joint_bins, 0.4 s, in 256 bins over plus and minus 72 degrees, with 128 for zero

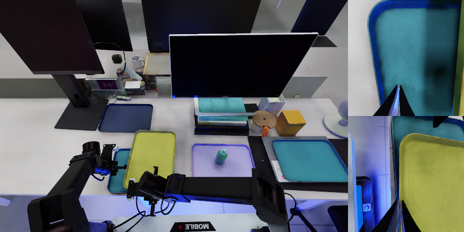R joints 73 115 85 -25 9 -19, 170 174 75, 27 48 -83, 96 -9 26, 4. L joints 16 80 44 -37 15 18, 277 333 39, 28 -18 -94, -10 -98 15, 0. Camera -46 55 826, 62 0 -78, -3 -100 -2

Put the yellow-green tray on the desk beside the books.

128 128 128 128 128 128 0 128 130 125 134 128 128 0
